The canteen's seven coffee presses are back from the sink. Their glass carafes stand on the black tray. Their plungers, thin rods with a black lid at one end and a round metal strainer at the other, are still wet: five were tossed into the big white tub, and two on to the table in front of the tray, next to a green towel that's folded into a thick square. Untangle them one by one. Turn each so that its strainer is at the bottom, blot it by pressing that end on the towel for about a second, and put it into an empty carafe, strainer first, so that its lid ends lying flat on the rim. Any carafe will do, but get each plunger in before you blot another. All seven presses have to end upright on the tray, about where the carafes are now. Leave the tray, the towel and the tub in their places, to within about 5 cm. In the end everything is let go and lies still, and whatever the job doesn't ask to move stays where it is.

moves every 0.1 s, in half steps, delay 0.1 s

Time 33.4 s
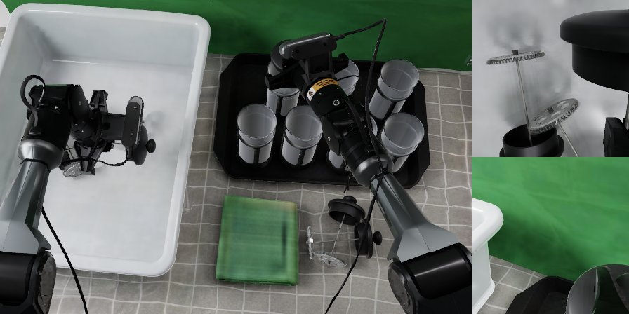C565 R526702398471534589595500531026 L443723360510597520488521403004

R490534499
R488532499
R488532499
R490532499
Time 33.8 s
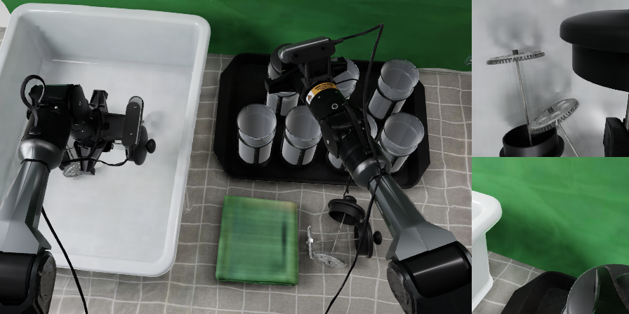C565 R526705398471534589595500531026 L443723360510597520488521403004

R490530499
R490530499
R490536499
R490538499
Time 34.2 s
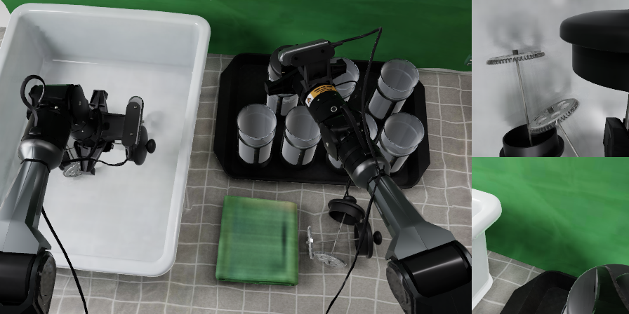C565 R525706398471533590595500531026 L443723360510597520488521403004

R490544499496498498490
R490548499494498499490
R490550499492498499490
R490550497492498499490
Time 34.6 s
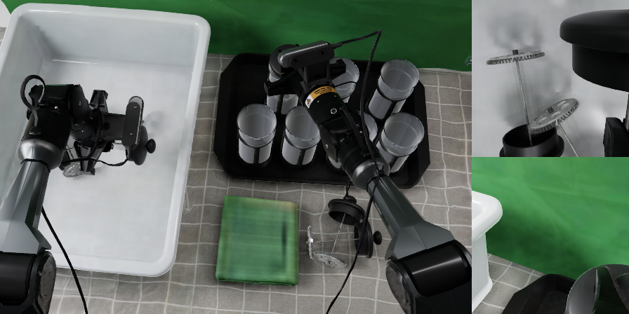C565 R525706398470531590595499531026 L443723360510597520488521403004

R490550497490498499490
R492550497490498499490
R492548497488500499490
R492548497488500499490
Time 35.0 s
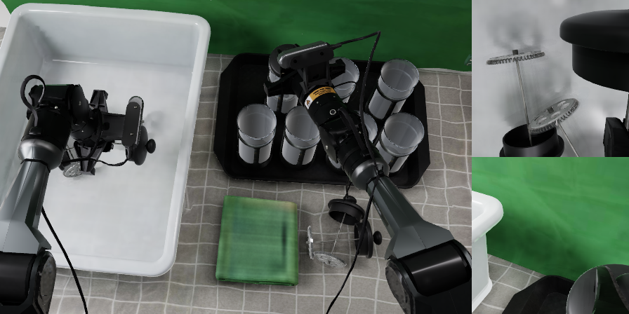C565 R525706398470530590595499532026 L443723360510597520488521403004

R492550497488500499490
R500500500500500500490
R500500500
hold
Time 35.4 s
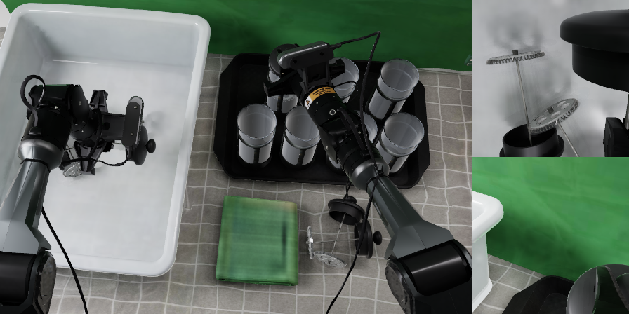C565 R525706398470530591595499532026 L443723360510597520488521403004

R498504498
R500502500
R500500500
R500496500
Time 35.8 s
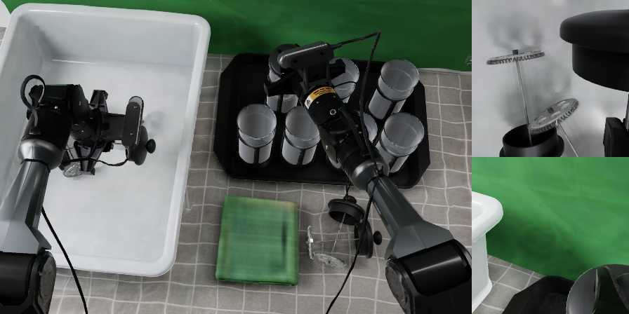C565 R525706398470530591595499532026 L443723360510597520488521403004

R498492500498500498490
R500490500
R502488500496502498490
R502482500
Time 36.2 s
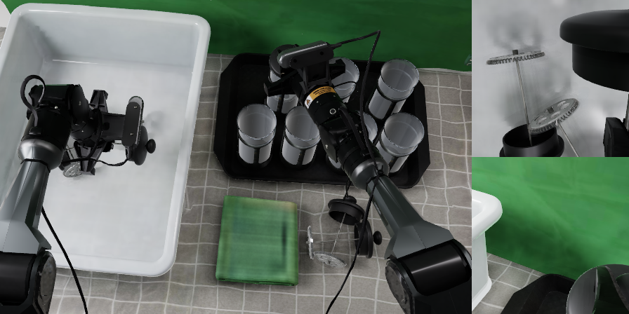C565 R525706398470531590595499532026 L443723360510597520488521403004

R500480500
R500476498498500498490
R498474498
R498466500
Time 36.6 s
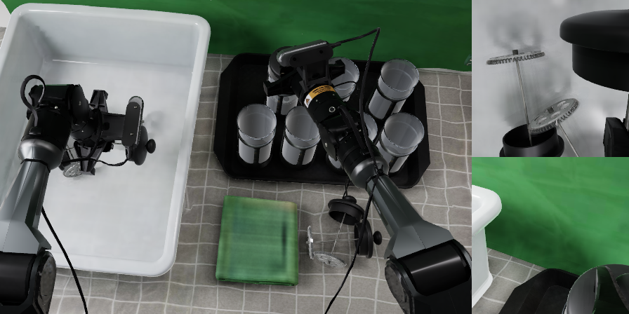C565 R525708398471535589595500531026 L443723360510597520488521403004

R496450502506500501490
R496444500508498501490
R496444500508498501490
R496444500508498501490
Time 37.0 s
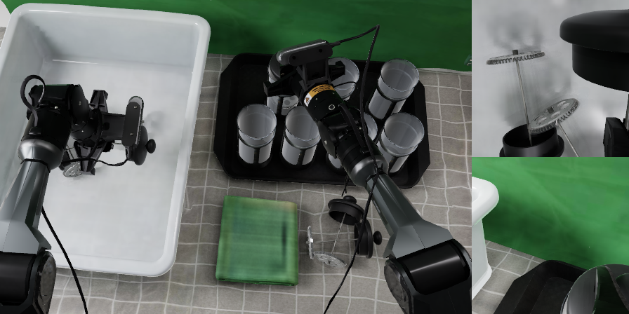C565 R525708398472538588595500530026 L443723360510597520488521403004

R496442500508498501490
R496444500510498501490
R496446500510498501490
R498448500512498501490
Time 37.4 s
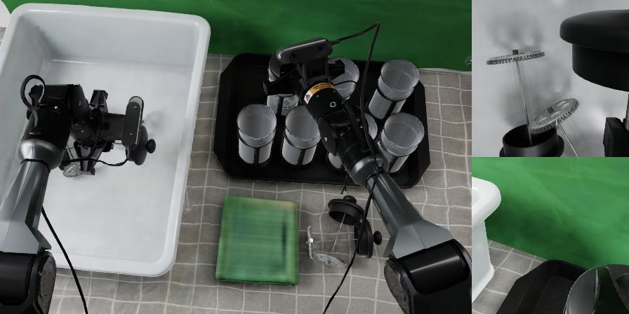C565 R525708398471539587595501531026 L443723360510597520488521403004

R498448500512498501490
R498448500512500501490
R498448500510500501490
R498450500510500501490
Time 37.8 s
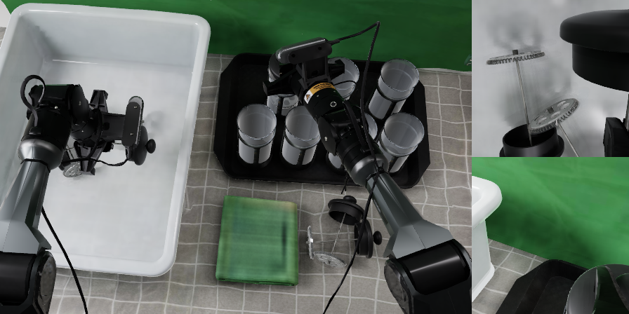C565 R525707398471539587595501531026 L443723360510597520488521403004

R498458500510498501490
R498474498
R498490500
hold
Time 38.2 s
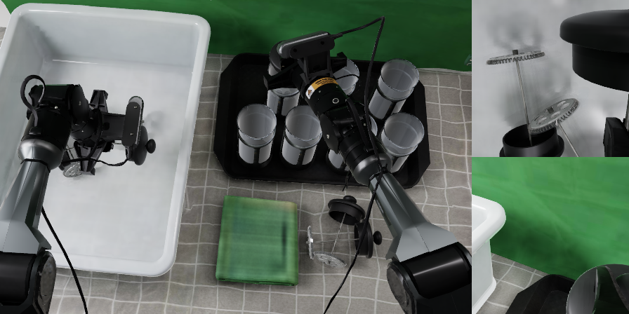C565 R525701398471535589595500531026 L443723360510597520488521403004

hold
hold
R500508500498500500490
R500514498496500498490
R500516498
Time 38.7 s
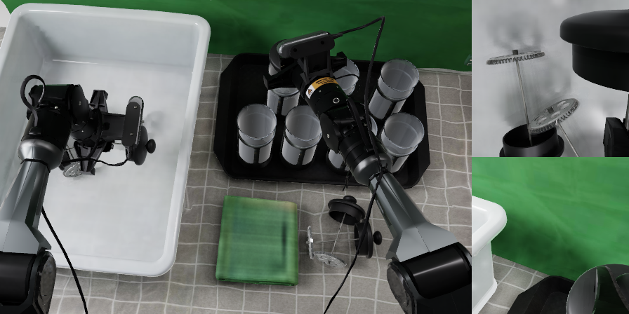C565 R525701398470535589595500532026 L443723360510597520488521403004

R500522498
R500526498
R500528500
R500534500
R500538500
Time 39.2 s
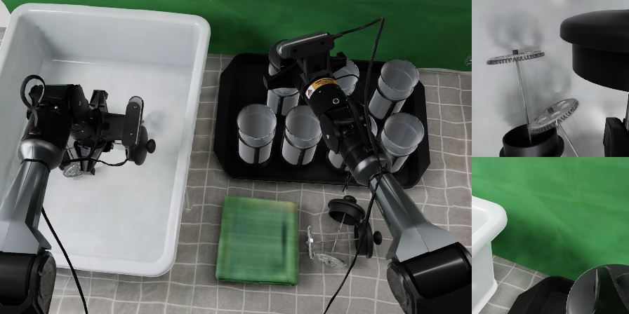C565 R525701398470534589595500532026 L443723360510597520488521403004

R500540500
R500544498494500499490
R500546498494500499490
R500542498
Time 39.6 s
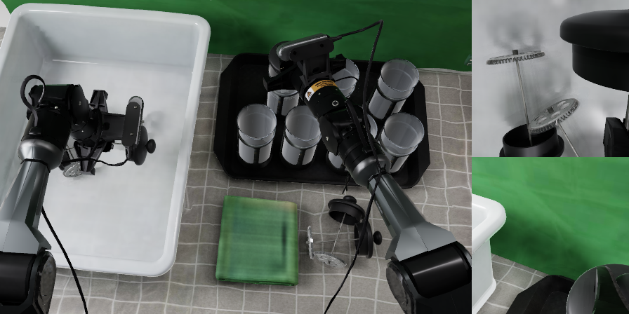C565 R525703398470534589595500532026 L443723360510597520488521403004

R500542500
R500544500
R500542500
R500542498
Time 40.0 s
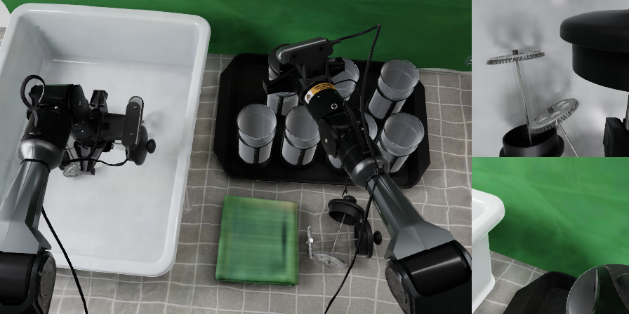C565 R525705398470534589595500532026 L443723360510597520488521403004

R500544498
R500540498
R500542498
R500544498
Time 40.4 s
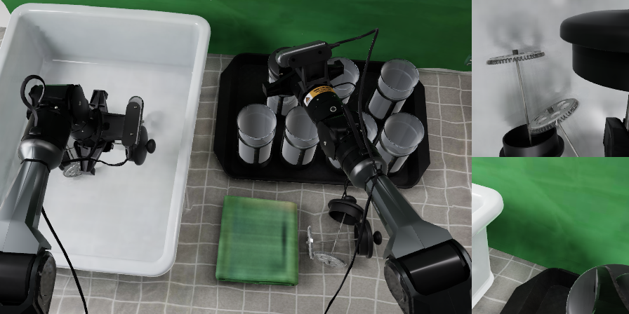C565 R525707398471534589595500531026 L443723360510597520488521403004

R500542498
R500538498
R500532498
R500528498
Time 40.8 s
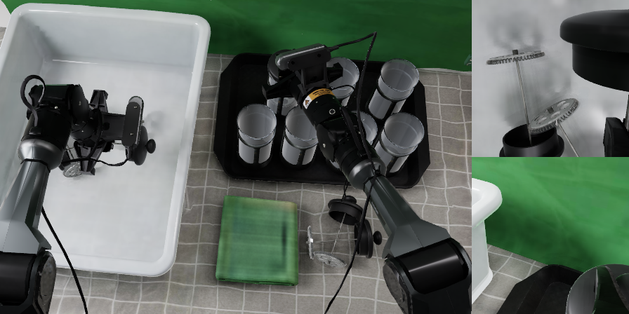C565 R525709398471534589595500531026 L443723360510597520488521403004

R502528498
R502528498
R500524498
R500516500
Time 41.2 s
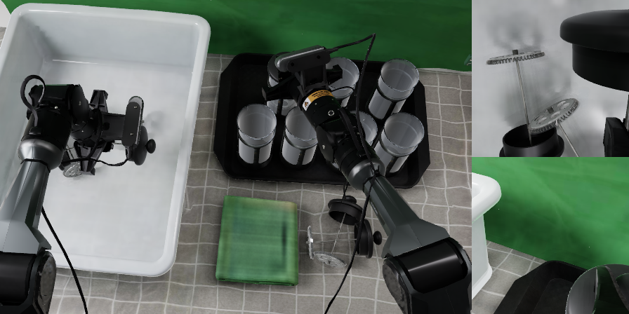C565 R525711398471535589595500531026 L443723360510597520488521403004

R500508500
hold
hold
R500502500500500500522
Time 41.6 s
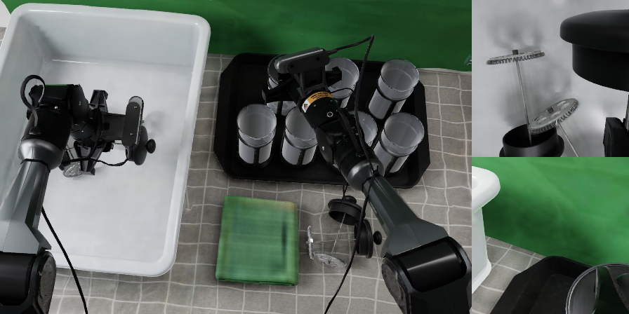C565 R525713398471536589595500531026 L443723360510597520488521403004

R500502500500500500522
R502502500500500500518
hold
hold
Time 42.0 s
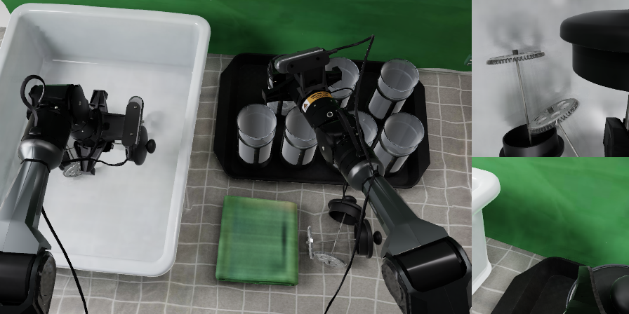C565 R525712398471536589595500531046 L443723360510597520488521403004

hold
hold
R503488490 L514476503507502493497
R506474481 L531452505513504489497
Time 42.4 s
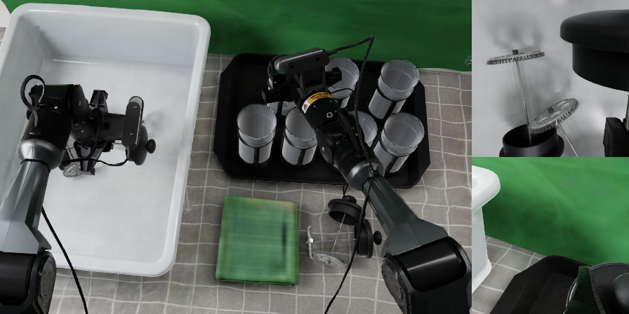C565 R525713398471536588595500532046 L443722360510597520488521403004

R517448466504502506500 L553418508521506482497
R527422458511504509500 L569394508526510476497
R525404440518500519500 L577378504530512473497
R520396426524498524500 L576372498532512471497
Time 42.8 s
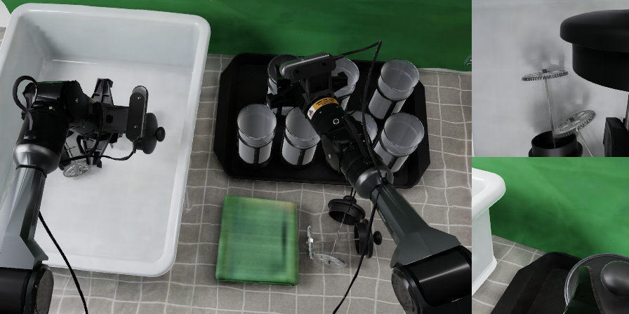C565 R527708392470535589595501531046 L451710361519593530488533406004

R514408423522494528500 L569388490526512474497
R510422425520490524500 L563404487522510476497
R506434427516488525500 L557414487520510478497
R504456452511492517500 L539442491513508485497
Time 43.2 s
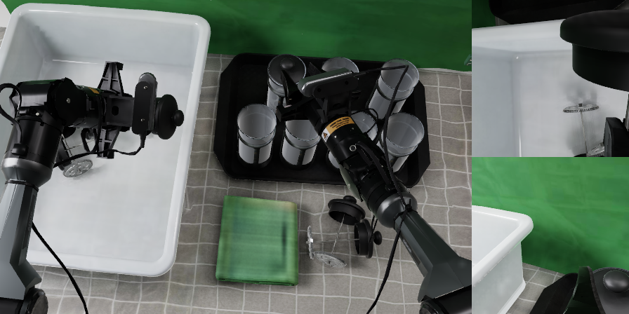C565 R527695379463521591593511535046 L461693359533585541488547412004

R502460448509490517500 L549458490510508479497
R499462438507488517500 L565468489508510473497
R496460426508484521500 L577470486507510469497
R493460420508482521500 L581482487505508467497
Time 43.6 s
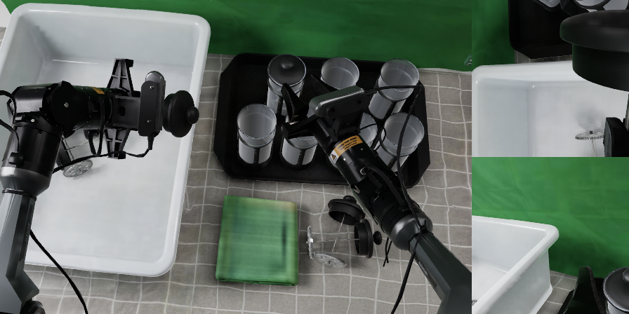C565 R526690370456513589589519542046 L469687357544579543489552415004

R491466416506480522500 L581496489501504466497
R491470418504480520500 L580506491499502466497
R491476416502478520500 L575510490497498464497
R491480414500478520500 L571510490495496464497
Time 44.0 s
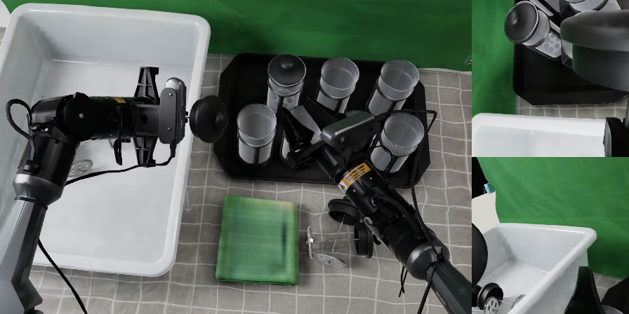C565 R524686356445505583581528552046 L482687353558571540495552415004

R491482414498478518500 L567508490495494464497
R489486421497478516500 L567514488491490463497
R492488430497482514500 L565516489489486463497
R496490448499486510500 L550514494491488469497
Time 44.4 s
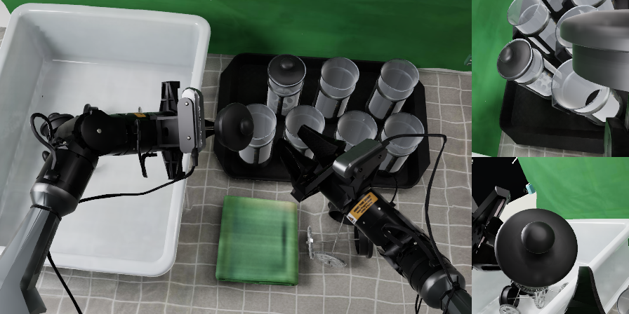C565 R521684342434501575570537561046 L493691350569562538506547412004

R502492472500494506500 L538514495490486475497
R505492490 L528514498490484479497
R508492499 L524514496490482481497
R508492501 L520514498491484483497
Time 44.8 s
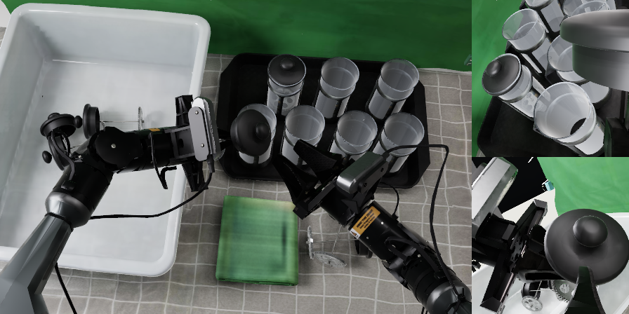C565 R520684337430499572565540564046 L499695348574555538517540410004

R508492501 L514508501495488486497
R506494501 L510506503495490488497
R504496502 L506506501495490490497
L506510501495488490497
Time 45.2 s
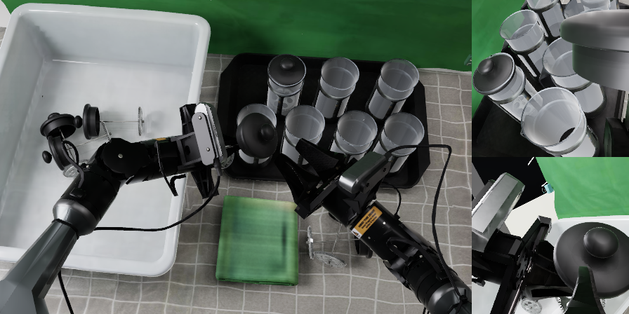C565 R521683337431498572566539564046 L502697347575552540525534409004

L506510501495488492497
L506510501495490492497
L504504502496492494497
L500500504498494496497
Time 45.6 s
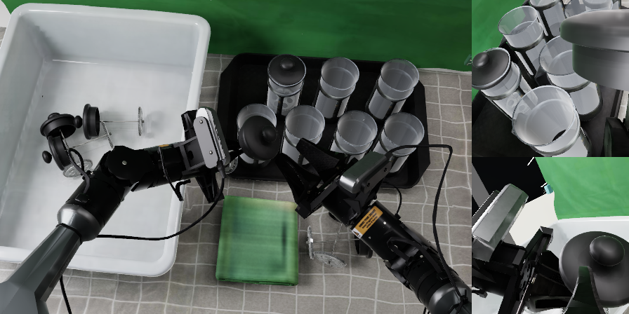C565 R521682337431498572566539564046 L503699346575551542529530409004

L498498504
L498498504
L498498504
L499498506
L498498504
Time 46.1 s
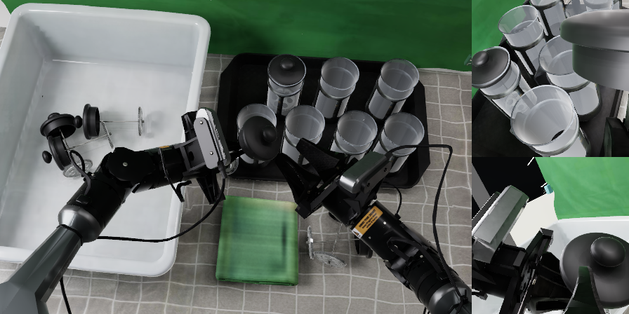C565 R521682337431498572566539564046 L503699346575551542531530410004

hold
hold
hold
hold
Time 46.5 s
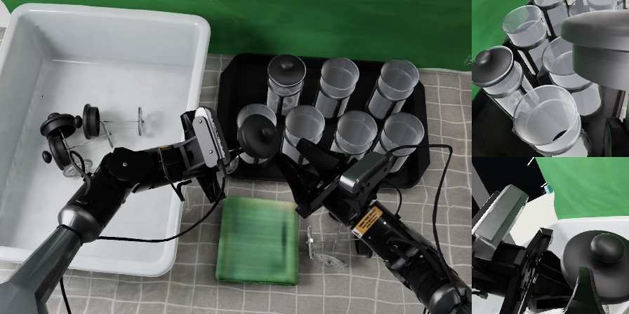C565 R521682337431498572566539564046 L503699346575550543532529410004

R485500513500500502500
R470498525500500504500
R457496538500500506500
R451500542
R457502538
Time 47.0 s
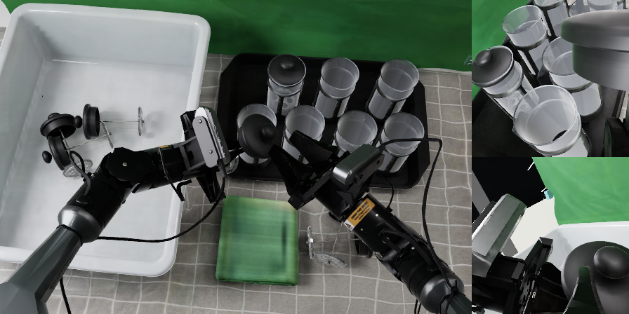C565 R518681341431496573565541564046 L503699346575550543532529410004

R464504531
R472504522
R475504516
R481504510
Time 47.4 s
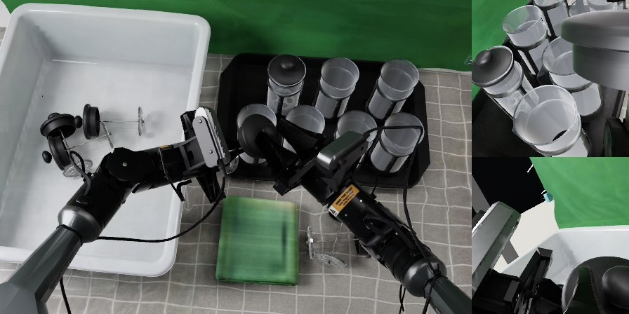C565 R514681345432496573565542563046 L503699346575550543532529410004

R486504505
R488504503
R490504503
R490504503
R490504503
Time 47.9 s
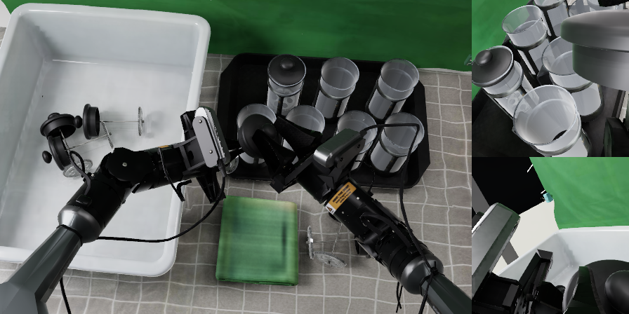C565 R513681346432496573565542563046 L503699346575550543532529410004

R492504503500500500460
R494502500500500500460
R498502500500500500468
R498502500500500500475
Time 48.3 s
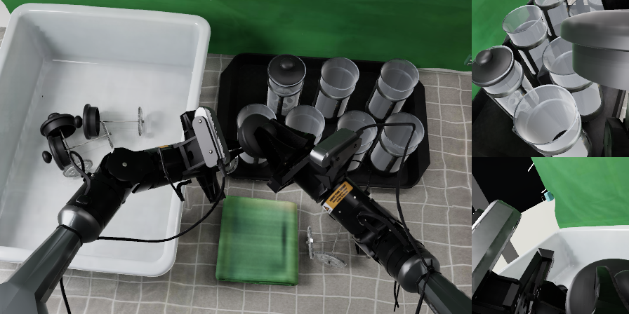C565 R512682346431496573565541564026 L503699346575550543532529410004

R500500500500500500475
R500500500500500500475
L502500500500500500523
L502500500500500500523
L502500500500500500516
R500496500
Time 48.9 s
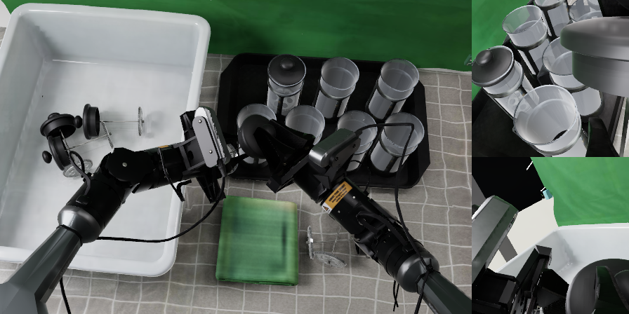C565 R512683347432497573566541563026 L503699346575550543532529410025

R500494498
R500494498
R500494498
R500496498 L486492495
R500494500 L473482488
R500496500 L452470476
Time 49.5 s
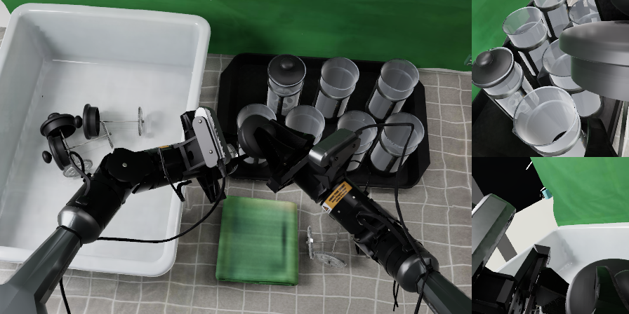C565 R512683347432497573566542563026 L503698346575550544533530410025

R500496498 L435468465
R500496500 L439474463498504504500
L440488477498512518500
L437500493495516531500
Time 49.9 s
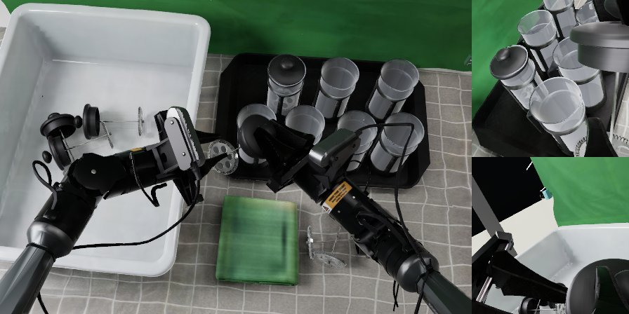C565 R512683347432497573566542563026 L494691343574549545534531411025

L441518519494516543507
L449534540494516549507
R500508496501504492490 L451554558490510551500
R500516494501508484490 L447562565490506553500
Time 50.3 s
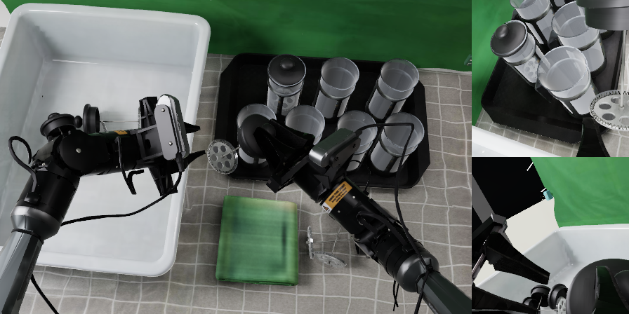C565 R511682347432497573565541563026 L486691346566564539519536409032

R500518494501508484490 L458550546491504539500
R501534488498512476490 L453546544493500537500
R502550480495514468490 L448544548493498539500
R502550480493512468490 L451540544493496533500
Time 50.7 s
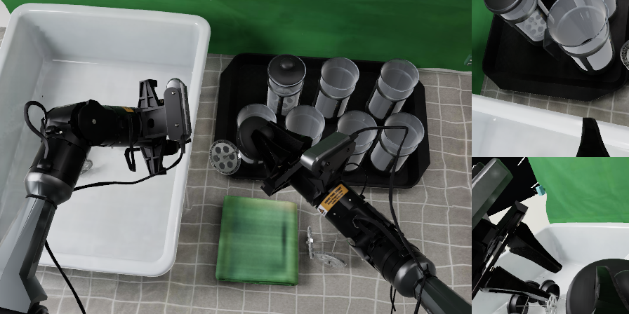C565 R511684346435501576571534561026 L479697355551577537509538408032

R504554474493510464490 L444542547493494535500
R501560468491506463490 L438544549491492539500
R501556468491504467490 L442540545493492535500
R501558464489502467490 L437550541493490535500
